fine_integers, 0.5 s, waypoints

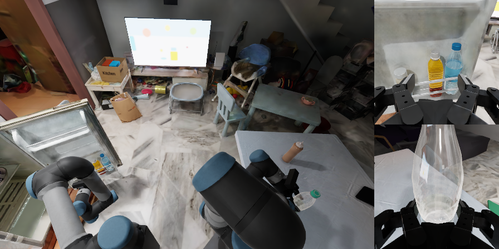R 162 -524 908, -49 -70 -52, -82 58 1, 56. L 391 701 535, 88 31 -36, 35 -94 3, 68. Camera -115 -9 1678, 69 2 -72, 5 -100 3
16223,-52395,90753,10031,-19242,5553,5638,39142,70076,53527,-24100,-4514,-16633,6780

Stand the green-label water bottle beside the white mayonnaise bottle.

16320,-52371,91852,10007,-19260,5626,1654,39011,70303,54197,-23992,-4473,-16677,6768
